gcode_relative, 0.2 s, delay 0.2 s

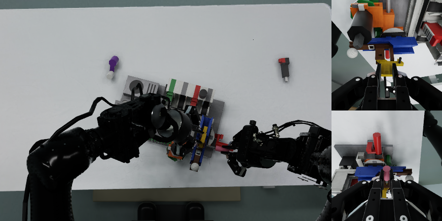R 306 -143 127, 14 48 -87, -96 27 -1, 13. L 341 -62 157, -8 -49 -87, 96 -27 7, 23. Camera 186 27 1243, 21 0 -98, -1 -100 0

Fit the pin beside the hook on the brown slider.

T1 G91 G1 X1.5 Y4.7 Z-0.1 A0.0 B0.0 C0.0 S0.0
T2 G91 G1 X0.0 Y0.0 Z0.0 A0.0 B0.0 C0.0 S0.0
